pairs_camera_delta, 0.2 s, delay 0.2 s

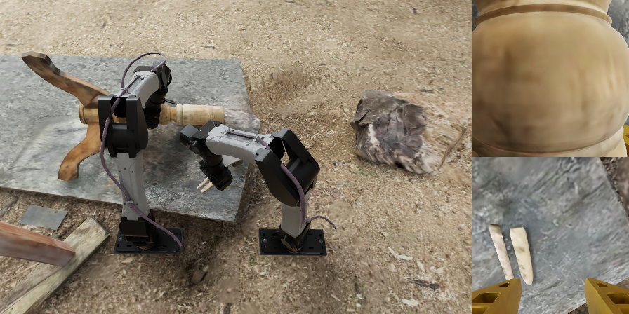R -62 76 838, 5 53 85, 65 63 -43, 45. L -343 -160 965, -49 35 79, -8 -93 36, 72. Camera 838, 0 -49 -87

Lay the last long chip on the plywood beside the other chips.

R: position x=+119 y=-44 z=-29 rotation rx=+2.6 ry=+6.9 rz=+17.2 grip=+1 | L: position x=-16 y=-36 z=-33 rotation rx=-1.4 ry=+15.0 rz=+9.7 grip=-41
